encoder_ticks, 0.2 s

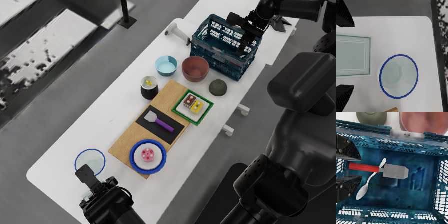R joints -32 -75 41 -87 -78 65 -2, 382 -518 126, 19 0 -98, 10 -99 2, 28. L joints -28 60 -31 -88 66 54 3, 516 413 129, 50 -10 -86, -20 -98 0, 101. Camera 91 552 1332, 28 -42 -86, -83 -55 0
1688,1197,2517,1057,1158,2789,2027,28,1735,2733,1695,1045,2797,2667,2088,101

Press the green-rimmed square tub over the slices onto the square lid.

1689,1196,2516,1054,1156,2789,2024,28,1735,2733,1696,1045,2797,2667,2088,101
